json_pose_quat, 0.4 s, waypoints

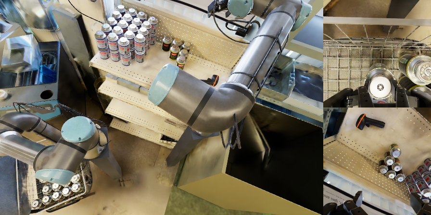R 378 -372 425, 49 0 -87, 2 100 1, 88. L 41 616 -571, 0 0 -100, -98 -19 0, 44. Camera -298 107 876, 45 -20 -87, -22 -97 11
{"right": {"position": [0.378, -0.372, 0.425], "rotation": [0.255, 0.009, 0.967, 0.001], "gripper": 0.088}, "left": {"position": [0.041, 0.616, -0.571], "rotation": [0.001, 0.770, -0.637, 0.001], "gripper": 0.044}}

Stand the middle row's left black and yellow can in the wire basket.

{"left": {"position": [0.041, 0.615, -0.569], "gripper": 0.057}}
